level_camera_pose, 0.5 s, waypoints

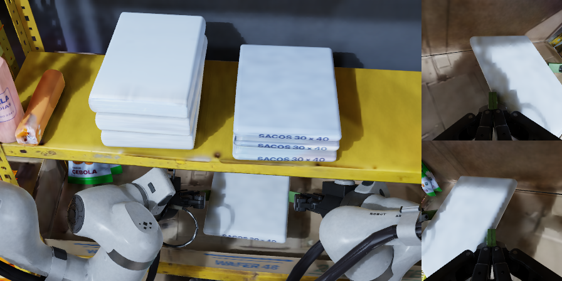R 172 981 717, -56 54 62, 82 43 37, 0. L -26 989 729, 66 55 52, 75 -43 -50, 0. Camera 1078, -1 74 67, 100 1 0
R543745429444554562582543537000 L494747432566555552575457450000

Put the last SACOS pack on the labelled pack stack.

R527739403444566551583550526000 L484740408567564538574448457000
